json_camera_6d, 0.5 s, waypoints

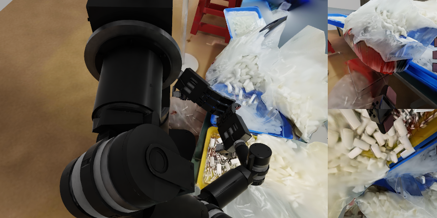R 334 142 1237, -23 35 91, 58 -70 42, 117, tips -37 84 167, 65 208 225, 65 238 202, 65 258 170. L 198 -59 1398, 13 84 53, -98 4 17, 117, tips -33 -91 164, 50 -213 208, 49 -244 186, 48 -262 153. Base. Camera 1154, 0 -58 -82
{"right": {"position": [0.334, 0.142, 1.237], "rotation": [-0.783, -0.621, 0.039, 0.578, -0.703, 0.415], "gripper": 0.117, "thumb": [-0.037, 0.084, 0.167], "index": [0.065, 0.208, 0.225], "middle": [0.065, 0.238, 0.202], "ring": [0.065, 0.258, 0.170]}, "left": {"position": [0.198, -0.059, 1.398], "rotation": [-0.121, 0.540, -0.833, -0.984, 0.042, 0.171], "gripper": 0.117, "thumb": [-0.033, -0.091, 0.164], "index": [0.050, -0.213, 0.208], "middle": [0.049, -0.244, 0.186], "ring": [0.048, -0.262, 0.153]}, "base": [0.000, 0.000, 0.000]}

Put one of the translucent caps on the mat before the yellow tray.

{"right": {"position": [0.333, 0.125, 1.215], "rotation": [-0.780, -0.624, 0.038, 0.578, -0.697, 0.424], "gripper": 0.117, "thumb": [-0.037, 0.084, 0.167], "index": [0.063, 0.208, 0.225], "middle": [0.065, 0.238, 0.202], "ring": [0.064, 0.257, 0.170]}, "left": {"position": [0.199, -0.066, 1.387], "rotation": [-0.152, 0.462, -0.874, -0.969, 0.106, 0.224], "gripper": 0.116, "thumb": [-0.034, -0.091, 0.164], "index": [0.048, -0.213, 0.208], "middle": [0.048, -0.244, 0.186], "ring": [0.048, -0.262, 0.154]}, "base": [-0.001, 0.000, -0.001]}
